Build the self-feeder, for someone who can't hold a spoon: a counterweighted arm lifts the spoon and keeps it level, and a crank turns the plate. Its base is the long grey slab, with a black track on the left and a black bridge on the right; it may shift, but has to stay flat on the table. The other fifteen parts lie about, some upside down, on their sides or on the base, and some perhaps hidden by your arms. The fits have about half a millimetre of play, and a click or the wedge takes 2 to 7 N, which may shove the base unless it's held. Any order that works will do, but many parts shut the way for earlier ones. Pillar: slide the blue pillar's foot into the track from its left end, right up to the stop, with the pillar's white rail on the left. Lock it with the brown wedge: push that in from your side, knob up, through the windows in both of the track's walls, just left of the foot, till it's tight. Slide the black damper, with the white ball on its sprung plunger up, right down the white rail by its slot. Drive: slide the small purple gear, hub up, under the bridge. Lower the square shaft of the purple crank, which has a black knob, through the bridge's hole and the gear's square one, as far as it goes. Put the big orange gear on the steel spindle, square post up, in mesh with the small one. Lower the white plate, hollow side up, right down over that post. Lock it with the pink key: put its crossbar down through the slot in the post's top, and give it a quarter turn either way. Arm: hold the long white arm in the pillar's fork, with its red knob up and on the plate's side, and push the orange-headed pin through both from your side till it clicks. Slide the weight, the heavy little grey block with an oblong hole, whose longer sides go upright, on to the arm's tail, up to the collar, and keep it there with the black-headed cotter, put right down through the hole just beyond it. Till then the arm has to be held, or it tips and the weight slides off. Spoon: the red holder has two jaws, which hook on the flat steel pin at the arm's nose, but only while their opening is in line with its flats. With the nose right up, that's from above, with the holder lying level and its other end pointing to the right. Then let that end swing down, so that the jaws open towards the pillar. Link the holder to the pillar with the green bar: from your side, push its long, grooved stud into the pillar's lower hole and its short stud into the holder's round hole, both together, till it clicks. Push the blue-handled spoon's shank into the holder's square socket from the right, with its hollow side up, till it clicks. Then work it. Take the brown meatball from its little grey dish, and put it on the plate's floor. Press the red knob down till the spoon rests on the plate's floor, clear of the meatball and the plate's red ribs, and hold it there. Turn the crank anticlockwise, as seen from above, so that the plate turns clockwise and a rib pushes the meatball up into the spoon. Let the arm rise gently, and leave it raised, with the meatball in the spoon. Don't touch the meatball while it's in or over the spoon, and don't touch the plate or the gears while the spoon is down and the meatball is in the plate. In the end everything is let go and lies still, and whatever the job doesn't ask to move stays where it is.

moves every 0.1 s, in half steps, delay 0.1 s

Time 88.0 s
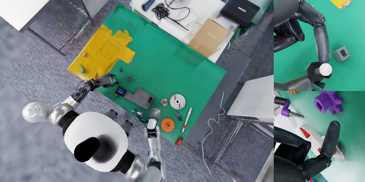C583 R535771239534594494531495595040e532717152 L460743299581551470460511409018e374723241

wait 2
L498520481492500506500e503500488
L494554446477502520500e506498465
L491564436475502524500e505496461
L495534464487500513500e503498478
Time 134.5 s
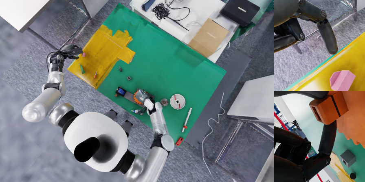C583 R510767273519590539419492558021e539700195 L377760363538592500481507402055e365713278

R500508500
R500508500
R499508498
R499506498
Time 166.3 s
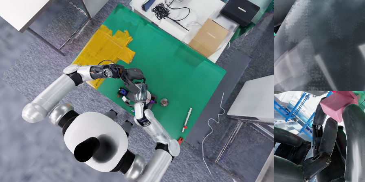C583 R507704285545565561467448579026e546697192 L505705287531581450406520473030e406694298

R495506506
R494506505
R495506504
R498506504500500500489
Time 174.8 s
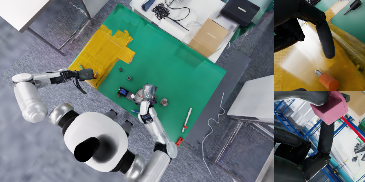C583 R524723283557572540488459590012e542704187 L407766311513598516401511513042e335689282

R476632478473540518500e405560505
R453670453461546522500e376566499
R437664435457542520500e377556494
R445614444468528514500e412534494
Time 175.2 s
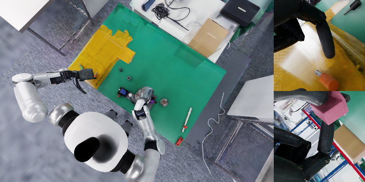C583 R520749277556582509517478596012e527712187 L407765311513598516401511513042e335689282

R468548474485510507500e460512498
R491508495
hold
hold
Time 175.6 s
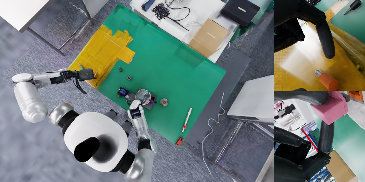C583 R514759272552585495526489596012e517716187 L407765311513598516401511513042e335689282

hold
R501502502
R501506502502500499500
R503508500
R502510499
R502510499
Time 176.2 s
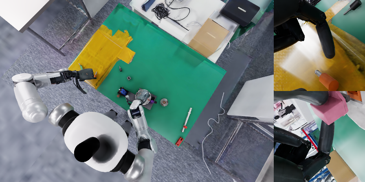C583 R514760272553585496526488596012e517716187 L407765311513598516401511513042e335689282

R499506498
hold
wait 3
R500504500502500499500
R500506500
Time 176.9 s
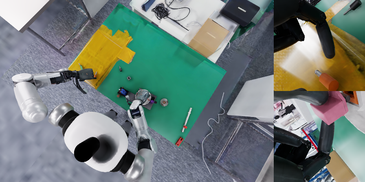C583 R514761272553585496526488596012e517716187 L407765311513598516401511513042e335689282

R500508500
R500508500
R500506500
R500506500
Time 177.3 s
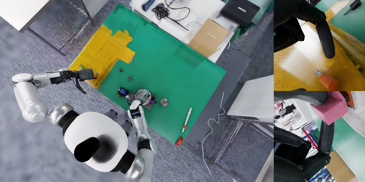C583 R514762272553585497526487596012e517716186 L407765311513598516401511513042e335689282

R500508500
R500510497
R500510497
R499510498
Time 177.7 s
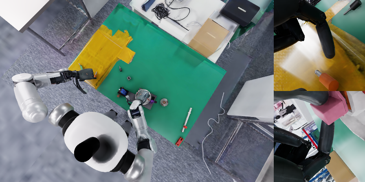C583 R515763272553585497526487596012e517716186 L407765311513598516401511513042e335689282

R499506498
hold
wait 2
R500500500500484500500
R500500500500470500500
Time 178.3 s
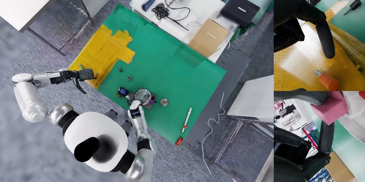C583 R514764272553585498524487596012e518716186 L407765311513598516401511513042e335689282

R504500499502466499500
R506500501502466499500
R504500499499464498500e561476501
R504500499499464498500e561470504
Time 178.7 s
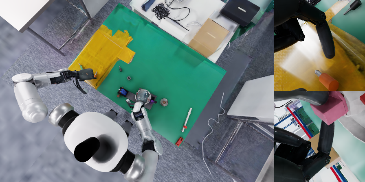C583 R514764272552585511501487599012e526714184 L407765311513598516401511513042e335689282

R504500499499464498500
R504500499499464498500
R504500499499464498500
R504500499500464500500
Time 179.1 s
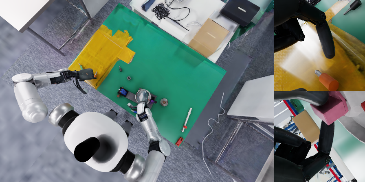C583 R514764272548585524475487596012e536709185 L407765311513598516401511513042e335689282

R506500501500466500500
R506500501499466498500
R506500501500466497500
R506500501502466499500
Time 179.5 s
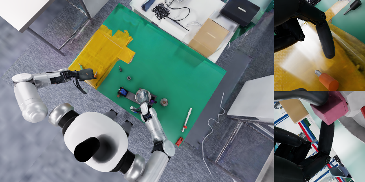C583 R514764273540585535451487586012e542705186 L407765311513598516401511513042e335689282

R506500501500464500500
R506500501499464498500
R506500501499466498500e500494510
R504500502499466498500e496496511
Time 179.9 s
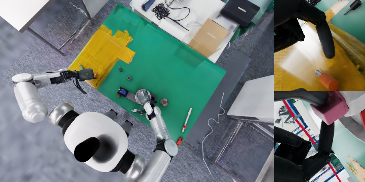C583 R514764273530584545430487571012e544701188 L407765311513598516401511513042e335689282

R503500500500468500500
R504500502500466500500
R504500502499466498500
R502500503499466498500
